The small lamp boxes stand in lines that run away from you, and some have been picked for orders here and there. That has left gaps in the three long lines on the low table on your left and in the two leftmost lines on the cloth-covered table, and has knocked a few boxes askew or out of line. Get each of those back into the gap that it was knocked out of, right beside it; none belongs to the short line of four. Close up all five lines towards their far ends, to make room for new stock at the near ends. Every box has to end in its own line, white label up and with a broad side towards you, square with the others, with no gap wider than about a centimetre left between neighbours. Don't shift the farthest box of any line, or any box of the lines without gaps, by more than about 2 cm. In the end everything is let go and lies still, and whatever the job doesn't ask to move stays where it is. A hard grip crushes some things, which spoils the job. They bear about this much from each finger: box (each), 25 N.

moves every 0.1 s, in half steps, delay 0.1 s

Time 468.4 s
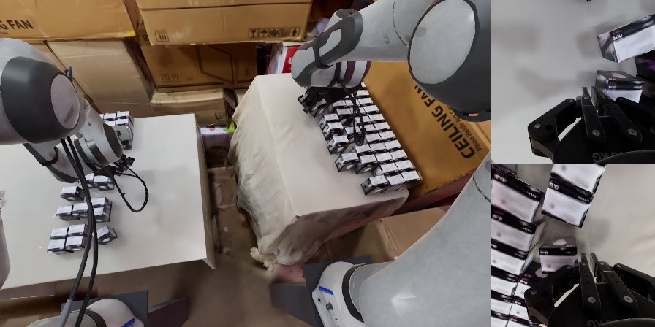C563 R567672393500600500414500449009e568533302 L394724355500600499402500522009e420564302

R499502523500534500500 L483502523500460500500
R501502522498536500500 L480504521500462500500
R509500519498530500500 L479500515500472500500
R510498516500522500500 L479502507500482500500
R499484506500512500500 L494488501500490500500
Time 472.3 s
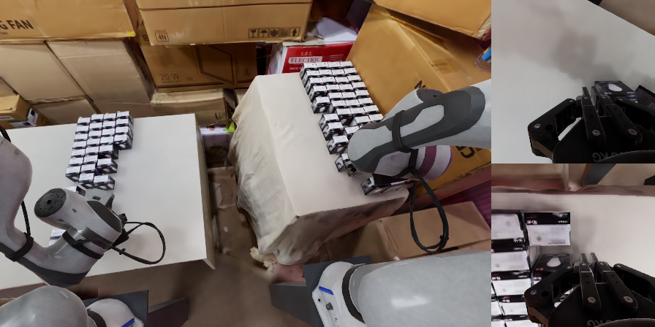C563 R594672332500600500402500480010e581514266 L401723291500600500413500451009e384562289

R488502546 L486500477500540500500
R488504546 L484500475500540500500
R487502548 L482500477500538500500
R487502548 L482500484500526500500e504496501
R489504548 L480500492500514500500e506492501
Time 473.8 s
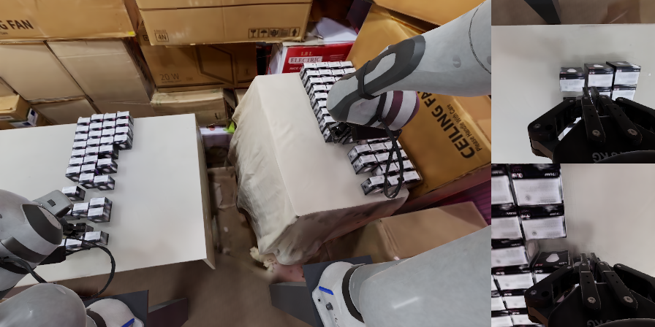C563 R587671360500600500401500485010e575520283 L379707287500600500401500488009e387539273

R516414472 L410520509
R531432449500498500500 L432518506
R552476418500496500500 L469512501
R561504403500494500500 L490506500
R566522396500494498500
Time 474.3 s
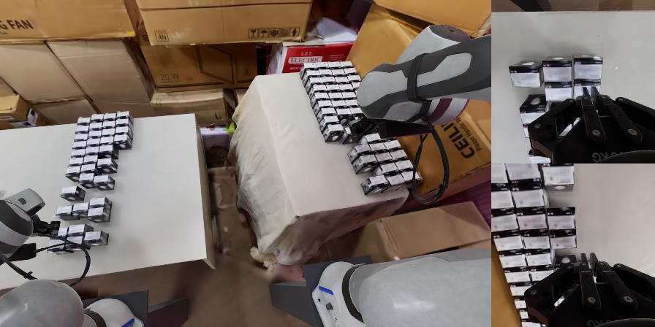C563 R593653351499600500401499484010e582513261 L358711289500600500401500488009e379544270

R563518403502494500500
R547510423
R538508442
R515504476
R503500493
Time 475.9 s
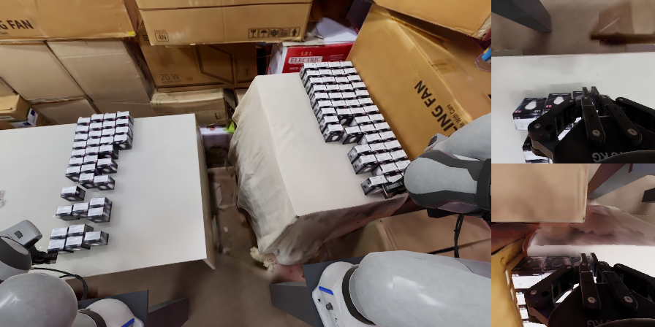C563 R612663309499600500402500480010e586514232 L360718269500600500401500489009e368550263

R497532523 L495534522
R492512543 L492510543
R489500556 L493498557
R490502552 L496500554
R491506549 L496502552
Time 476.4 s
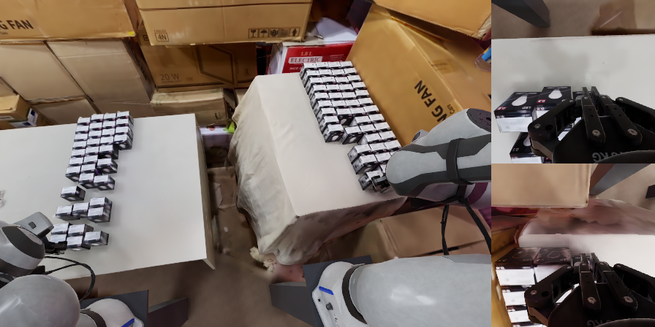C563 R610669318500600500402500480010e589513252 L359725278500600500401500489009e367558270

R490504552 L494502551
R492504551 L494502553
R492504551 L494500553
R492504551 L496500552
R490504552 L496500552
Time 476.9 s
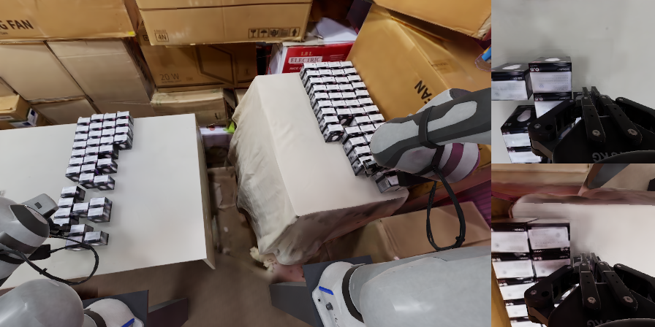C563 R608670331500600501402500480010e585514264 L357725291500600500401500489009e372557276

R490504552 L494502551
R490504552 L494502553
R493504539 L495504538
R496502528 L496504526
R501484504 L499492502
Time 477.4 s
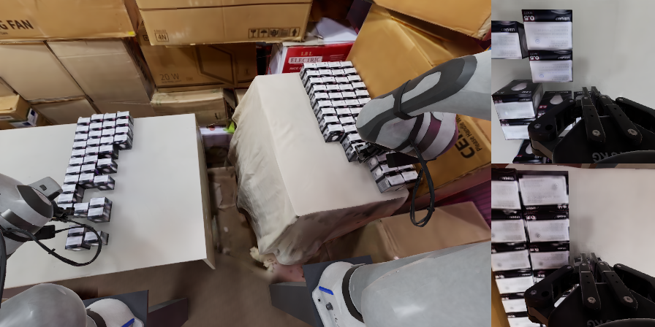C563 R605670342500600500402500480010e581516272 L356725303500600500401500489009e378557281

R503466493 L501478494
R502428489 L502446491
R502404491 L503422493
R497388505502500500519 L515416484
R494388516504500499519 L527424475
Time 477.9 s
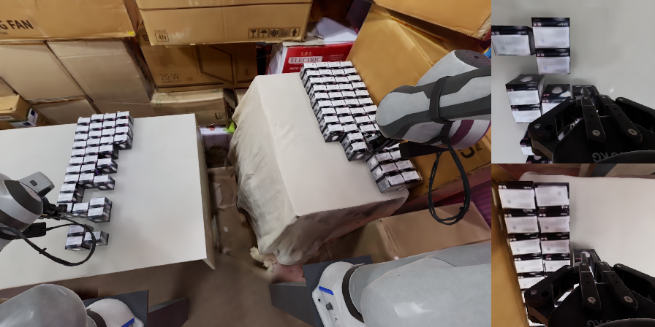C563 R605655342499600501402500480011e586513256 L356714303500600500401500488009e381549278

R482388535508500500540 L553474456
R480386544511500502538 L571512444
R480384546513500503540 L564532450
R478386544513500503540 L545524465
R476386545515500505539 L516506488
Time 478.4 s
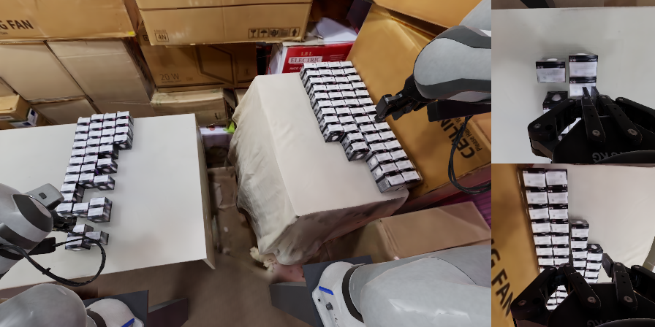C563 R601624353498599511402501479053e590514235 L369711292500600500401500489009e384543275

R476386547515500505530 L507502496
R482408537514500505521
R486432528511500504512
R493472512
R497492503
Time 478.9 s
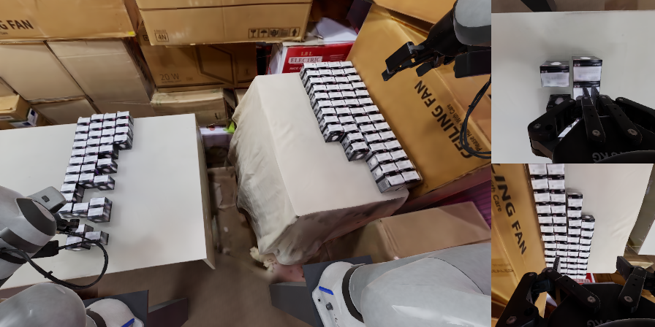C563 R596601362495597524402500479087e592515229 L371712290500600500401500489009e383544275

R500504498
hold
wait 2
L504498464
L508498428
L510498403
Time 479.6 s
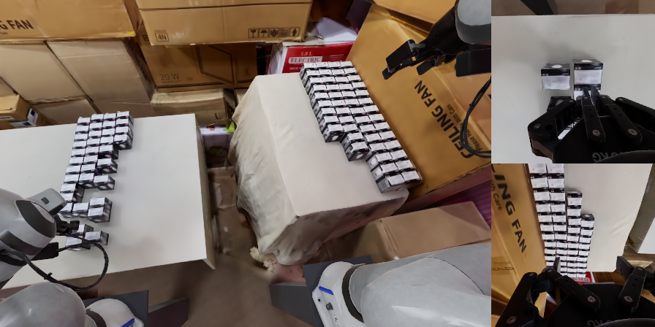C563 R596600362495597524402500479087e592516228 L371712286500600499401500488009e381545274

L511498409
L507524453
L503550487
L500568508
L499564502
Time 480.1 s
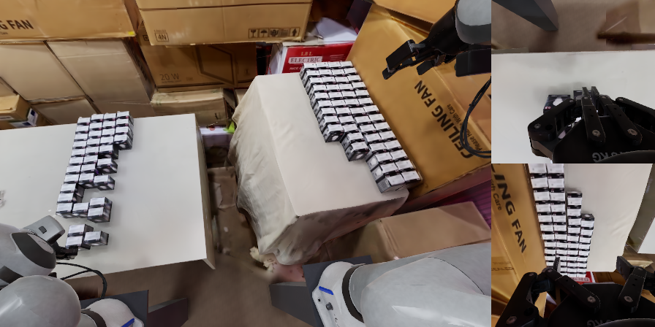C563 R596600362495597524402500479087e592516228 L373718272501600500401501488009e371551269

L494532518
L491510539500502500500
L492496553
L496496550
L495500548
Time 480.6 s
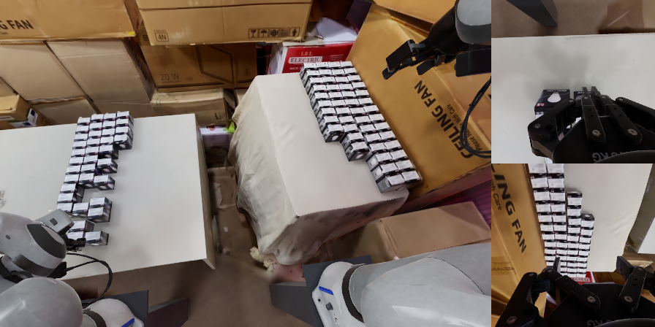C563 R596600362495597524402500479087e592516228 L372725279501600501401501489009e370559275

L495500548
L495498548
L495498548
L495500548
L493500547
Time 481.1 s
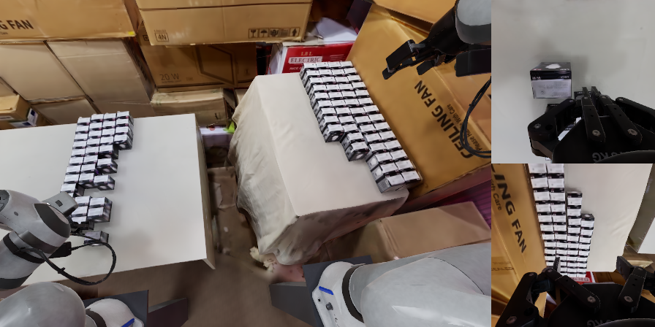C563 R596600362495597524402500479087e592516228 L371725293501600501401501489009e377557281

L493500547
L493498549
L493498549
L493498547
L494498534
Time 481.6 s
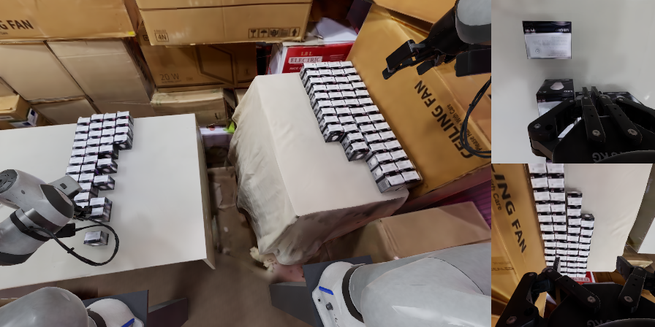C563 R596600362495597524402500479087e592516228 L370725306501600500401501489009e383557285

L495498524
L497488505
L499476494
L500442492
L501418494
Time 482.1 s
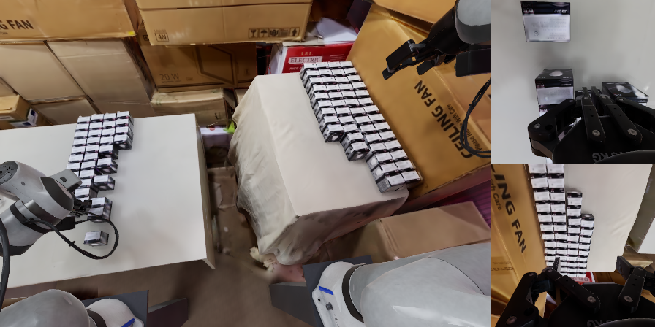C563 R596600362495597524402500479087e592516228 L369722309501600500401501489009e386554285

L514414482
L528426469
L553476446
L570512438
L563530446
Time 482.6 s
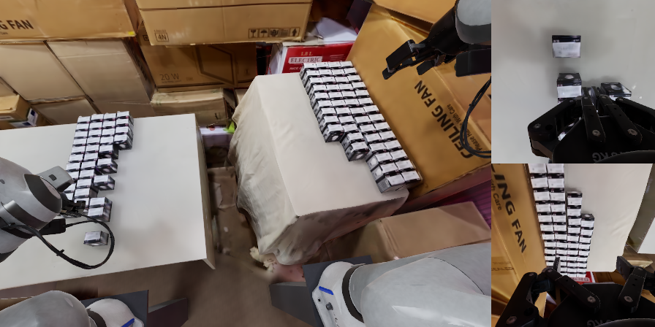C563 R596600362495597524402500479087e592516228 L377708301501600499401501489009e393540278

L542522461
L515506486
L505500497
hold
hold
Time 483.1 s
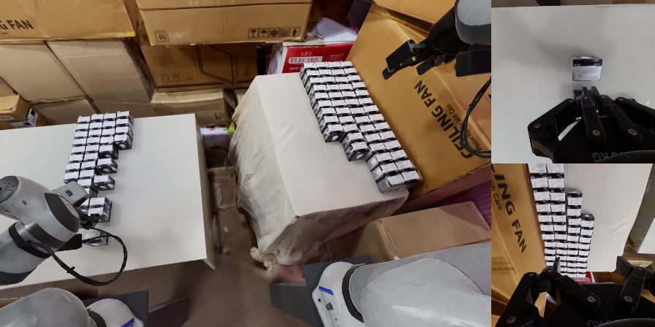C563 R596600362495597524402500479087e592516228 L384712295501600500401501489009e389544280

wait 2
L505498462
L509498426
L509496401
L509498407
L507528451
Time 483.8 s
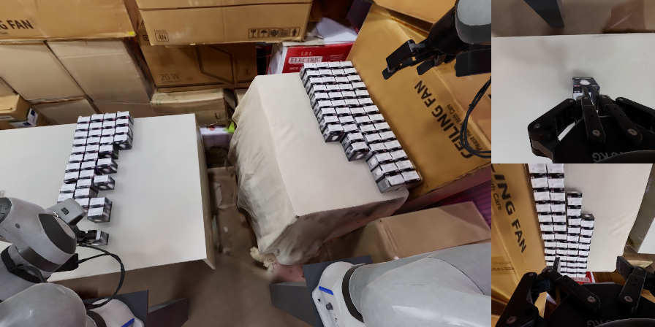C563 R596600362495597524402500479087e592516228 L386711280501600499401501488009e383547277

L503554487
L498572509
L495568503
L494534518500502502500
L491512541500506500500e526498525
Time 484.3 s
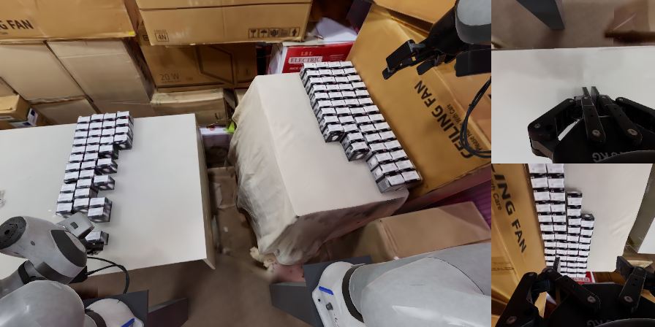C563 R596600362495597524402500479087e592516228 L387724276501600500401501489009e375561281

L493496555498510500500
L494498551498512500500
L493502547500508502500
L490502544500506500500
L490500545
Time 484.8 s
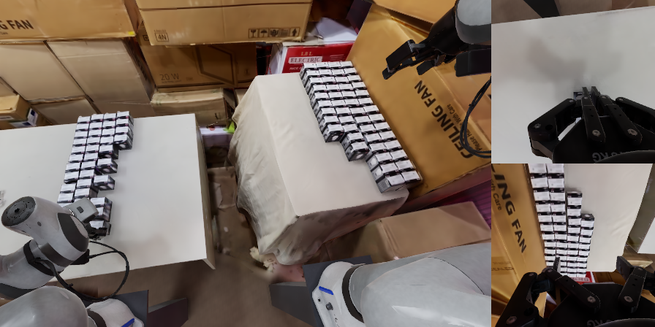C563 R596600362495597524402500479087e592516228 L385725289501600501400501497009e382560286

L493498549
L493500549
L495502548
L493502549
L496500550
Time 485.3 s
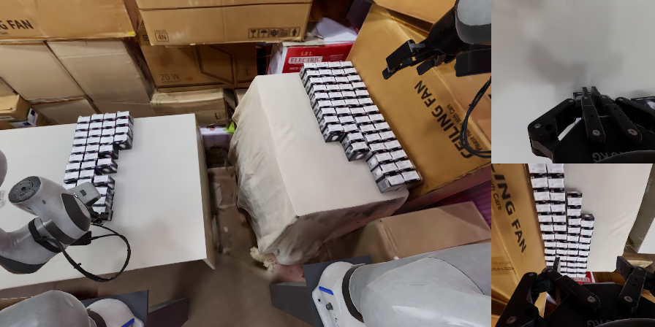C563 R596600362495597524402500479087e592516228 L384725302501600500400501498009e387558289

L495500548
L495500548
L493500549498494500500
L493500549498488500500
L495500538498492500500
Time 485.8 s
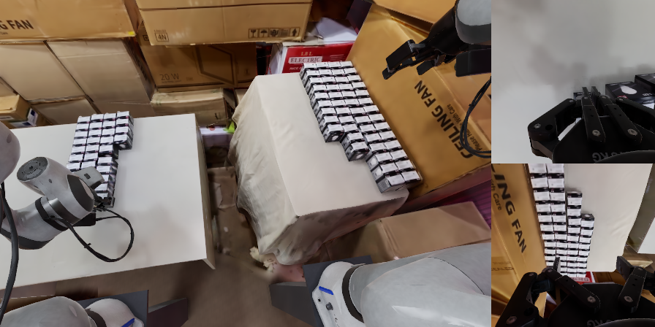C563 R596600362495597524402500479087e592516228 L383726315501600500400501495009e393557292

L497500523
L496484501
L498468492
L500428490
L500402492
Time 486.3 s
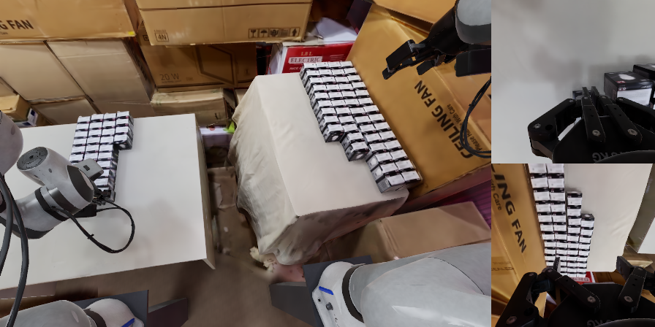C563 R596600362495597524402500479087e592516228 L383721318501600500400501492009e397554291

L464418496500498500500
L427450497
L387504500500496500500
L378526504
L401534509500498500500
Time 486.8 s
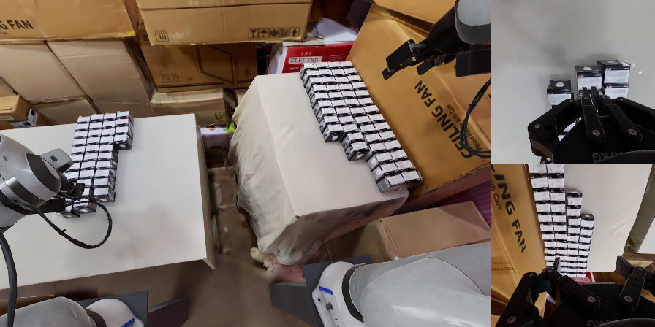C563 R596600362495597524402500479087e592516228 L366708318501600500401501490009e396543282

L428526509
L471508507
L490500502
hold
hold
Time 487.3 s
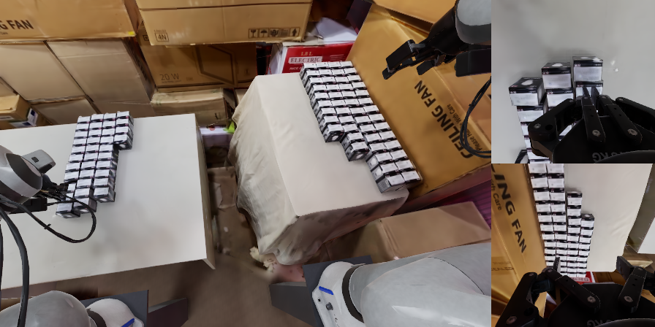C563 R596600362495597524402500479087e592516228 L354713319501600500401501489009e387548282

hold
L504498464
L510498428
L512496403
L510494411
L505524453
L504554489
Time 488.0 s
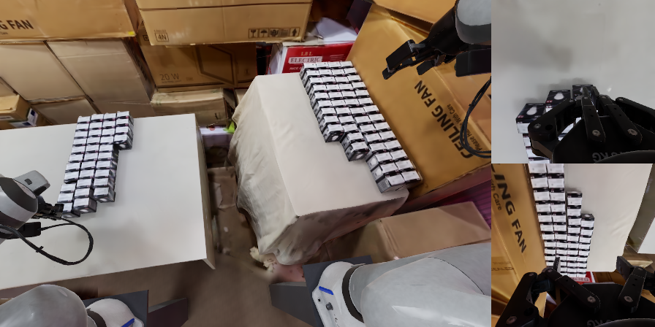C563 R596600362495597524402500479087e592516228 L355712302501600499401500489009e383546277

L500574510
L497570507
L494534520
L495508538
L497496540
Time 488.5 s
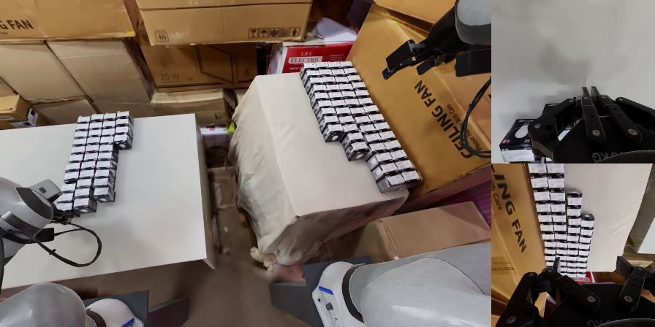C563 R596600362495597524402500479087e592516228 L356726303500600500401500489009e377558281

L499498523
L496488501
L498476492
L500440490
L502416491
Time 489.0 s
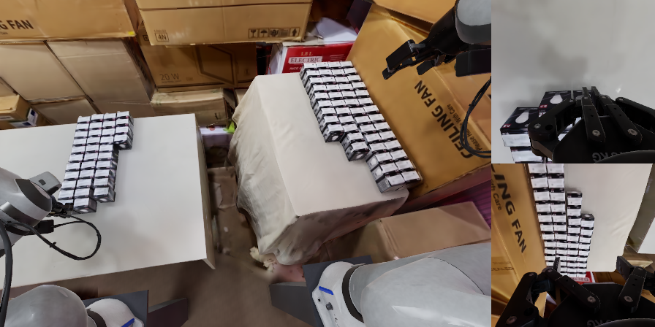C563 R596600362495597524402500479087e592516228 L355722306500600500401500489009e381554281

L504400499500500500505
L507402504500500500505
L513400521504498501532
L517396535508498500528
L520392542512500499540
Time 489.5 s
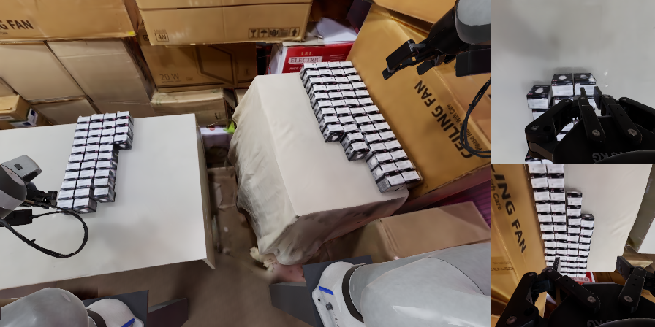C563 R596600362495597524402500479087e592516228 L357697310500600503401500489022e392534271

L520396542512500499540
L518396543513498501540
L520396542513498501540
L523396544515500501535
L522400542516500500526
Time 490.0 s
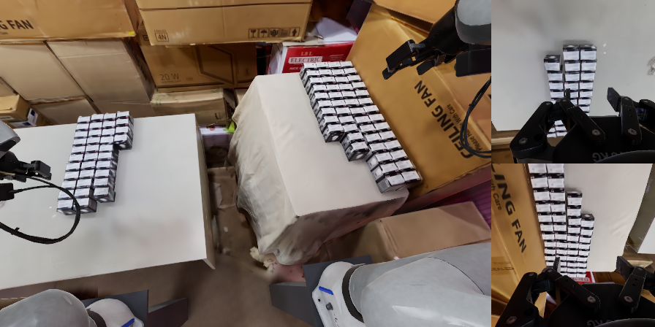C563 R596600362495597524402500479087e592516228 L361669322498599515401500489065e407520254

L516422533513500501517
L512442524510500500508
L504476509
L503494503
hold
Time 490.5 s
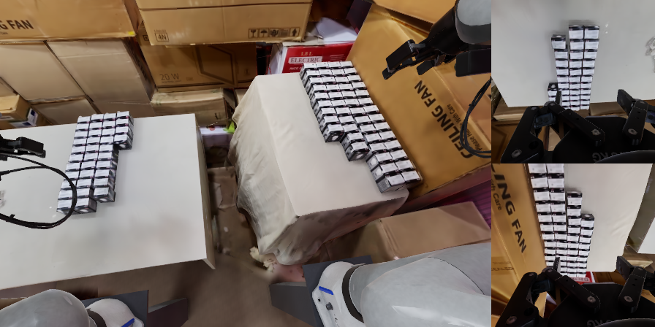C563 R596600362495597524402500479087e592516228 L364654328498597524401501489087e415515244

hold
hold
hold
hold
hold
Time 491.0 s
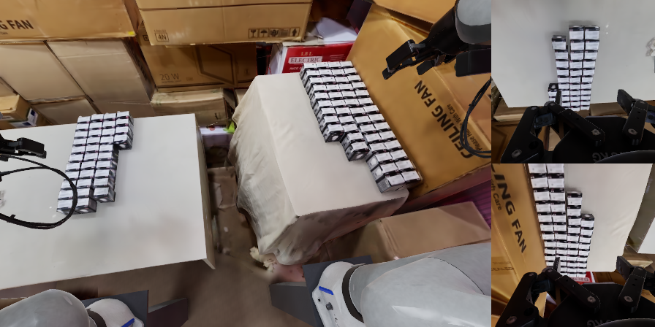C563 R596600362495597524402500479087e592516228 L364654328498597524401501489087e415515244

hold
hold
hold
hold
hold
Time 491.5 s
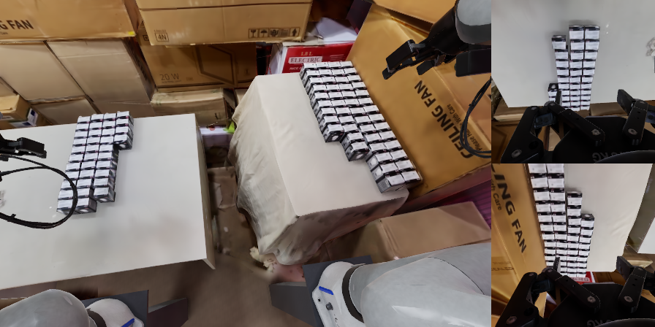C563 R596600362495597524402500479087e592516228 L364654329498597524401501489087e415515244

hold
hold
hold
hold
hold
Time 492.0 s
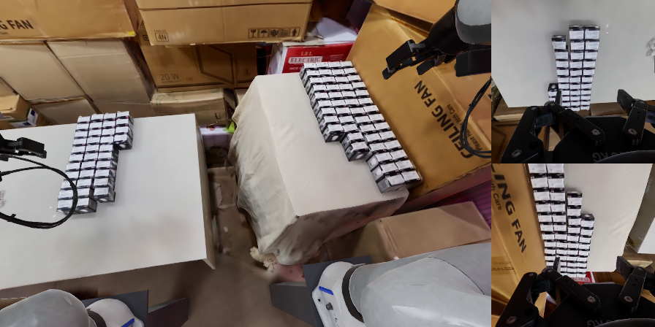C563 R596600362495597524402500479087e592516228 L364654329498597524401501489087e415515244

done
